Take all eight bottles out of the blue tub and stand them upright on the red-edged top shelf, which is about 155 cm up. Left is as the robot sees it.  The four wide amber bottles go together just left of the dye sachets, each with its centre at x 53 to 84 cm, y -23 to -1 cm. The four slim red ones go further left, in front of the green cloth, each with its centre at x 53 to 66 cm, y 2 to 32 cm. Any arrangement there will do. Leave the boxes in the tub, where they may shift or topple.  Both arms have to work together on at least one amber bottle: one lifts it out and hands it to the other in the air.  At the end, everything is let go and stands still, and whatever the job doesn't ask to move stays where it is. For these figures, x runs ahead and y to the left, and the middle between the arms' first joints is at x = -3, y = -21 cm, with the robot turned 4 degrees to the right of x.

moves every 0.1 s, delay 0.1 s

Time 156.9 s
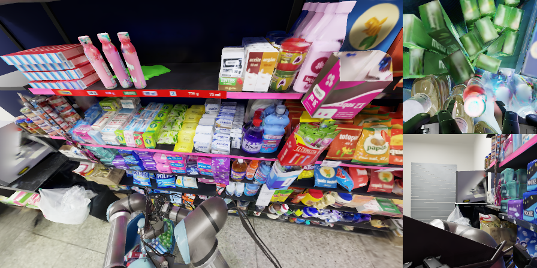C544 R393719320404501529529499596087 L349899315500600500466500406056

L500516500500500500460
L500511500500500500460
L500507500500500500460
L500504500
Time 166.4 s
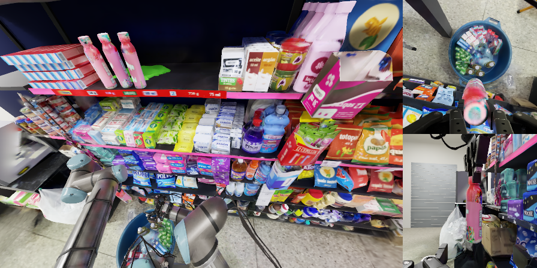C544 R392719320404500529529499596087 L356691331500600500400500496033

R444506524
R426506528
R414504529
R408502526
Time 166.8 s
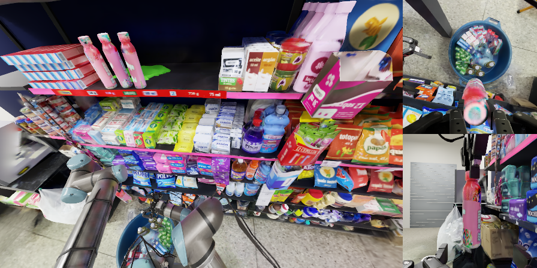C544 R378720326404500529529499596087 L356691331500600500400500496033

R411499520
R421497514
R439496508
R460497504
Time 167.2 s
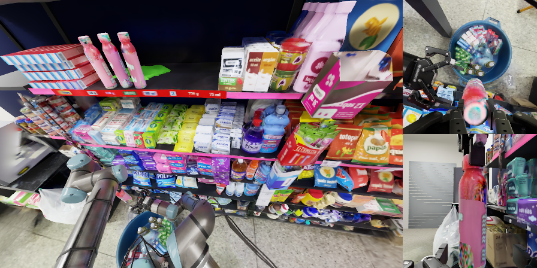C544 R358720331404500529529499596087 L356691331500600500400500496033

R476499502
R488500500
R494501500
R497501500
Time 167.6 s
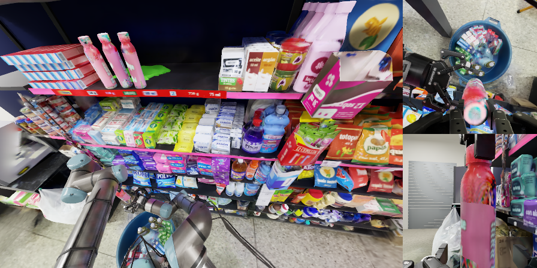C544 R352719332404500529529499596087 L356691331500600500400500496033

hold
hold
hold
hold
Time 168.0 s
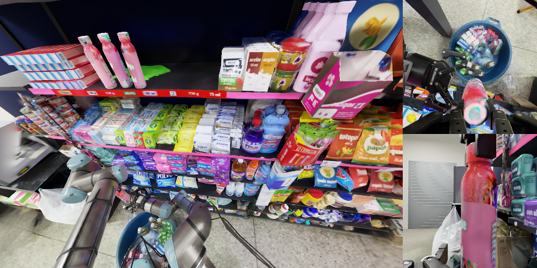C544 R352719332404501529529499596087 L356691331500600500400500496033

R500500500500500500460
R501499500500500500460
R501499500500500500460
R501499500
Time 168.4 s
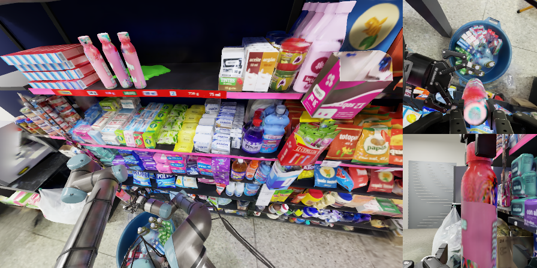C544 R352720332404501529529499596080 L356691331500600500400500496033

R500498500500500500460
R500498500500500501460
R500497500500500501460
R500497500500500501460
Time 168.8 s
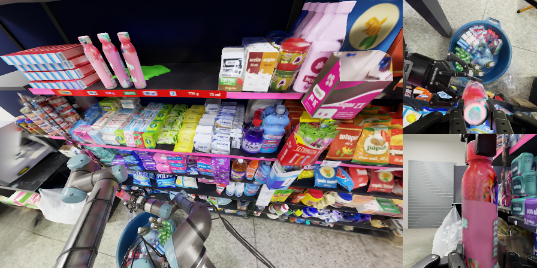C544 R352720331404501529529500596044 L356691331500600500400500496033

R500497500500500500460 L500500500502500500525
R500498500500501500460 L500500500504500500525
R500498500500501500460 L500500501512500501525
R500498500500501500460 L500500502520500501525
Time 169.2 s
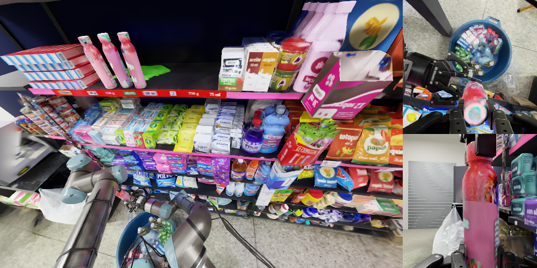C544 R352720331404501529529500596041 L356691331500600501400500496033

L500500503527500501524
L500499504531500501509
R500502499 L500498504533500501500
L500498504534500502500
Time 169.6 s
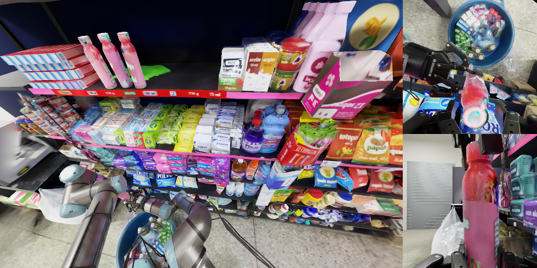C544 R352719332404500530530500596040 L356691332499597524400500496058

L500497504534501502500
L500497504535501502500
L500496503535501502500
L500496503535500502500
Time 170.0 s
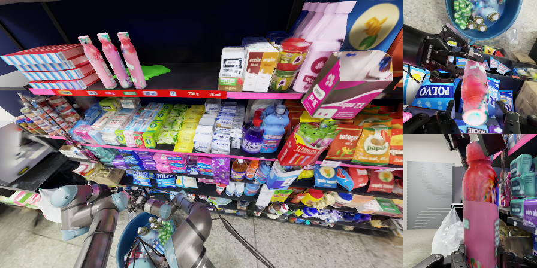C544 R352719331404501529529500596040 L356691333498586550400500496058

L500496502535500502500
L501496502535500502500
L501496501534500501500
L501496501534500501500
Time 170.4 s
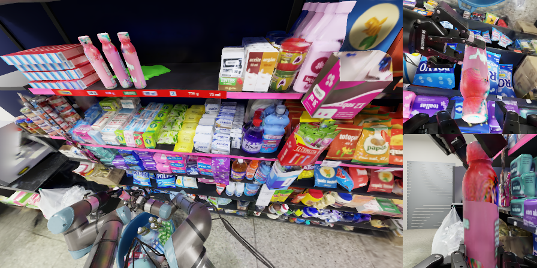C544 R352719331404501529529500596040 L356690334497568573400500496058

L501496500534501501500
L501496500534501502500
L502496499534501502500
L502496499534500502500
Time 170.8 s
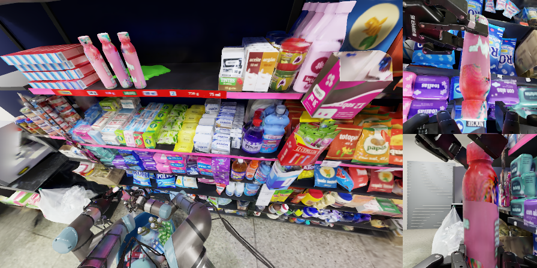C544 R352719331404501529529500596040 L355689335497545589400500496058

L502496499535500502500
L502496499535500501500
L503497499527500501460
L503498499519501501460
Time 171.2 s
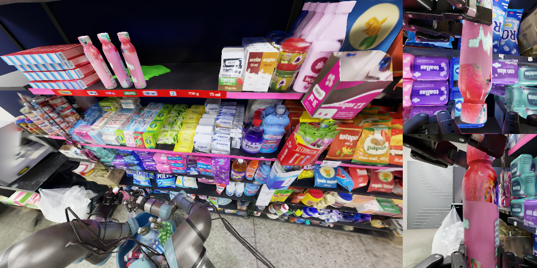C544 R352719331404501529529500596040 L355688335496519598400500496058

L502500499512501501460
L501500500506501501490
L501500500503500500460
L500500500502500500466
